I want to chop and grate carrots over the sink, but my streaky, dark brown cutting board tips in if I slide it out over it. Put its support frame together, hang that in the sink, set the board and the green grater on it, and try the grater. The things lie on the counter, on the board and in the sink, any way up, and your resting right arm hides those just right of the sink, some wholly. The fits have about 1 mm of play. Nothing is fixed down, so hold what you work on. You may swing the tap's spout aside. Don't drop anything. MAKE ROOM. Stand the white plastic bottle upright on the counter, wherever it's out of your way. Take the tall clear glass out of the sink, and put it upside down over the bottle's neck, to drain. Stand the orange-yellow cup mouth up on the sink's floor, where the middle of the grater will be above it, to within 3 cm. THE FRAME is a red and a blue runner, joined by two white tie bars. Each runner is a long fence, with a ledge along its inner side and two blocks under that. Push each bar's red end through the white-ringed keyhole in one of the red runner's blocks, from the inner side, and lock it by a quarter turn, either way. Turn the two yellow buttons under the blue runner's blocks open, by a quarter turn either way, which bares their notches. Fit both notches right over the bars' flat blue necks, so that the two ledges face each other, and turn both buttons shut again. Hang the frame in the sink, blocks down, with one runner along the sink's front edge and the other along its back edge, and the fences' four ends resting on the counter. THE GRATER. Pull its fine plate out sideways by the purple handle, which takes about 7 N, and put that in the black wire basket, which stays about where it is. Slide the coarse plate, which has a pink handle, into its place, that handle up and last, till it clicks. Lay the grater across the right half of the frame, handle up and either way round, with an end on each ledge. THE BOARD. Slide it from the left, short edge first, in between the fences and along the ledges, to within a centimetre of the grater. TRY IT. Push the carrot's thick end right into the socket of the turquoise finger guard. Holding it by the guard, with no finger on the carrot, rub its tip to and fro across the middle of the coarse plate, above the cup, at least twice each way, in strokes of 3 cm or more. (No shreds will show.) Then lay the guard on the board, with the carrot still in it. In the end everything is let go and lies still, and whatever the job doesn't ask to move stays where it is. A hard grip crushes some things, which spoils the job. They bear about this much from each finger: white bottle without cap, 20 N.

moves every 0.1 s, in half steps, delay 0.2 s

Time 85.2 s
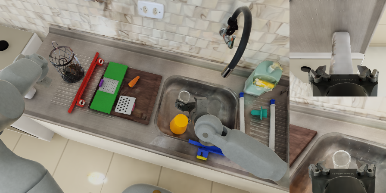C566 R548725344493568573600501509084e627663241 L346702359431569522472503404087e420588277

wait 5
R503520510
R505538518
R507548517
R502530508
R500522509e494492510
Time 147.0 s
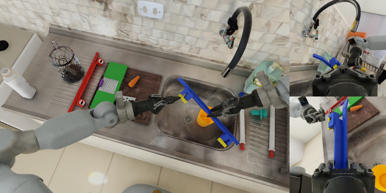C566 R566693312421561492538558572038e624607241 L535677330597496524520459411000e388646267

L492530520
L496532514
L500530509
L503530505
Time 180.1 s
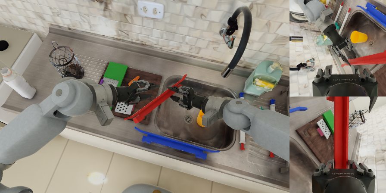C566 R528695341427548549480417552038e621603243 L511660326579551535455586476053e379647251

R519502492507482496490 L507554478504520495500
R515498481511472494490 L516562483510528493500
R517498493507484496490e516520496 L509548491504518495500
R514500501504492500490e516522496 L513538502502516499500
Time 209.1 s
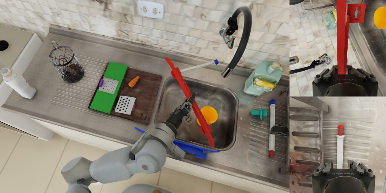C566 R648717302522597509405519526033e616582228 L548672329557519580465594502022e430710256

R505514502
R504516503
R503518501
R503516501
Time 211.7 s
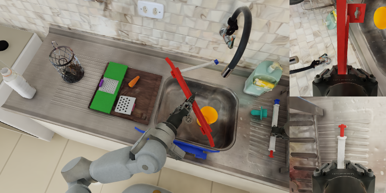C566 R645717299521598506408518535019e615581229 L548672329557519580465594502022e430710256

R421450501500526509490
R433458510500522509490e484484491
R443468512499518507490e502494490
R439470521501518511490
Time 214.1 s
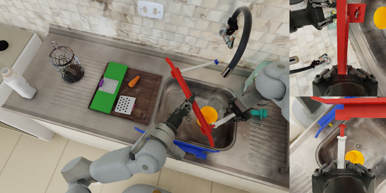C566 R587696310488599492450501587019e608581236 L548672330557519580465594502022e430710256

Re511506499
Re511506499
hold
hold
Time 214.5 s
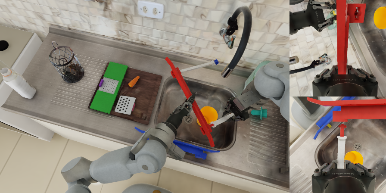C566 R585696310487599491452501588019e608582237 L548672330557519580465594502022e430710256

hold
R501498497504498503490
R500498496508496507490
R495496491506496506490
R493496490
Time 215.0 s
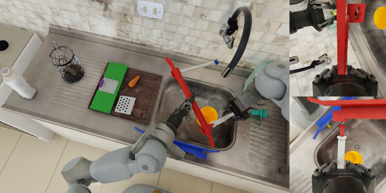C566 R585696311486599493451499587019e609582236 L548672330557519580465594502022e430710256

R494496492
R494496494
R496496500
R493496504
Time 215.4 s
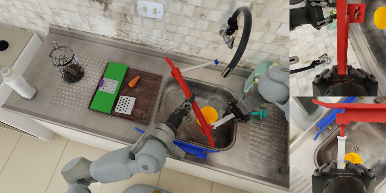C566 R585695309484599494450497587019e611582234 L548672330557519580465594502022e430710256

R493498504
R494502501
R495504496
R495504491
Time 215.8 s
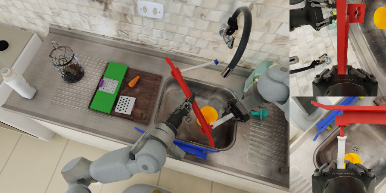C566 R584695309484599495450497587019e611581234 L548672330557519580465594502022e430710256

R494498492e511504494
R493494495e509504495
R488494495
R485496492
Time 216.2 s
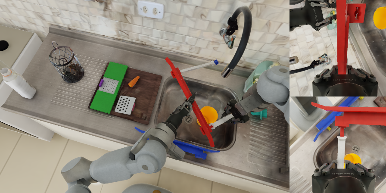C566 R584695309484599495450497587019e611581233 L548672329557520580465594502022e430710256

R486496491
R487494493
R487494493
R487494493
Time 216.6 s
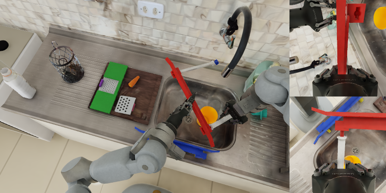C566 R581694308484599494450497587019e611581233 L548672329557519579465594502022e430710256

R485494492
R485494492
R486496494
R491496496
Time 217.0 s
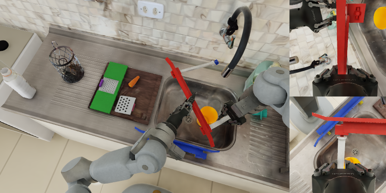C566 R579693306484599494450497587019e611580232 L548672329557519579465594502022e430710256

R496498497
hold
hold
hold
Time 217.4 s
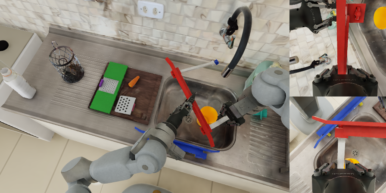C566 R578693306484599495450497587019e611580231 L548672329557519580465594502022e430710256

R497500499509504504490
R497500499515506508490
R498498496523510513490
R498498496529510516490
R498500496530512518490
R499500494530512518490
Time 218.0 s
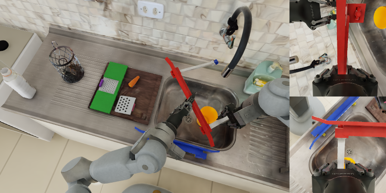C566 R578693306478597509455482588019e617579224 L548672330557519580465594502022e430710256

R497500495530512518490
R499500494530512518490
R497500495530512518490e561550427
R497500495530512518490e560558430
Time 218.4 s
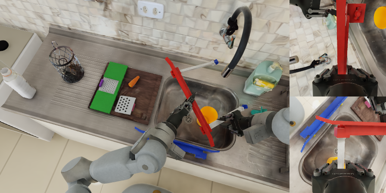C566 R578693306468589533467457584019e628584209 L548672330557519580465594502022e431710256

R498500496531514520490
R498500496531514520490
R497500495530512518490
R498500496528512519490
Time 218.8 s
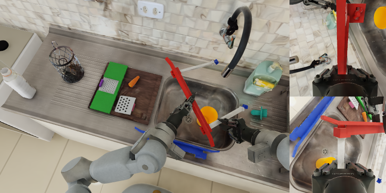C566 R577694306461574555481435574019e639595195 L548672330557519580465594502022e431710256

R498502496528514519490
R498502496529514521490
R498502496529514521490
R498504496529514521490
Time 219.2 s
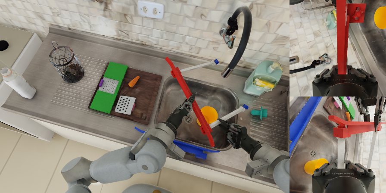C566 R577694306459558571494421561019e646606186 L548672330557519580465594503022e431710256

R498504496528514519490
R498504496528514519490
R499504498528512519490e510546527
R499504498528512519490e507544544
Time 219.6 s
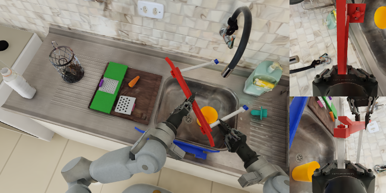C566 R577694306461532586512409539019e650620183 L548672330557519580465594503022e431710256

R499504498528514519490
R499504498525512516490
R497506499514506509490
R498504501
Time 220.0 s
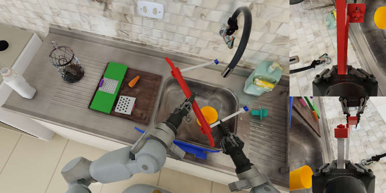C566 R577695306467508594528406518019e651627191 L548672330557519580465594502022e431710256

hold
hold
hold
hold
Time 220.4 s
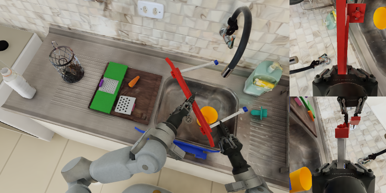C566 R577695306468504595530406514019e651630195 L548672330557520580465594502022e431710256

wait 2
R498500501500500500522
R500500500500500500522
R499500498500500500519
R501502497500500500506
hold
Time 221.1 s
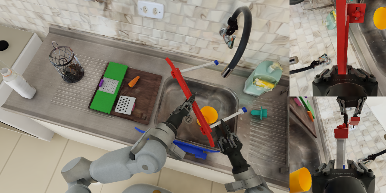C566 R576695306468503595530406513035e651630196 L548672329558520579465594502022e430710256

hold
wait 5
R505502475497498499512 L486500503500504496490
R510502450496496500512 L473502505500508491490
R496504450482490500509 L457506509500510487490
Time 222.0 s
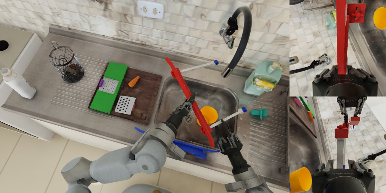C566 R576695305468504595530406514041e651630193 L548672329558519579466594503022e429710255

R477508460472482499500 L455504508499512485490
R465494476474476502500 L447508510499512485490
R463496486475478504500e491522435 L443506512500514482490
R456500489472478503500 L439512514499514480490
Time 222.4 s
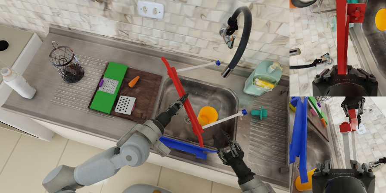C566 R573699295458519589527409532052e651630175 L540672330567513573476597505022e414706246

R446502488472478506500 L437512517497512481490
R437504488473478505500 L440514516498512483490
R432510486472482503500 L443512516499512485490
R450510490482488500500 L459514513497508490490
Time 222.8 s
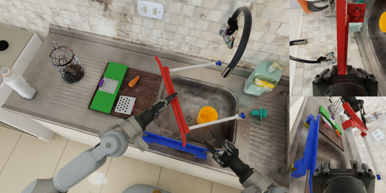C566 R565700292445533577525419552052e650630170 L531672331575504566490599506022e400700234

R446516488484492499500 L464512512498506492490
R440522484478494500500 L466508509499510489490
R433520481478494500500e491476577 L462510513499508489490
R452514487486496499500e494490553 L470512511498504492490
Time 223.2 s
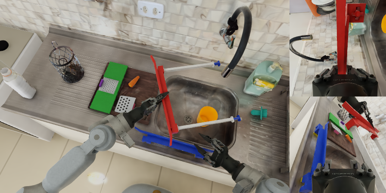C566 R553704290438544565522430568052e650620186 L522673332581496558501600507022e393695226

R461514487487498498500 L473510510496504493490
R467514488489500497500 L474506507498506492490
R469512489492500497500 L473506510498504492490
R475512491494500497500 L477508508496504493490
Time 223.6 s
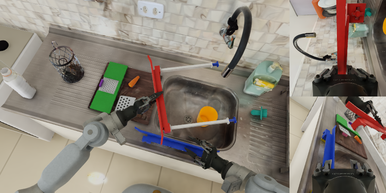C566 R545707287438551559521438576052e648617197 L517674333583491554507600506022e392694224

R478508493495500498500 L481506508497504495490
R481506494495500498500 L485504506
R486506496 L487504505500502496490
R486504496497500499500 L488502504
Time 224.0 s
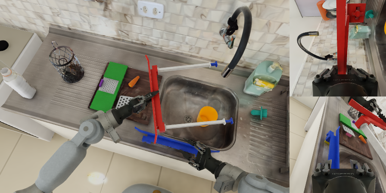C566 R540709285439555557521442578052e647615205 L513674333585488551511599505022e391693223

R488506495 L488504507498502496490
R486504496496500497500 L488502504
R491504496 L489502506
R492498497 L493502504
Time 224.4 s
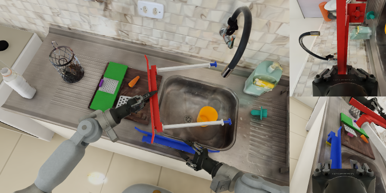C566 R538710285440557556521443580052e646615208 L511675334586486550514599505022e391692223

L496500502
hold
hold
hold
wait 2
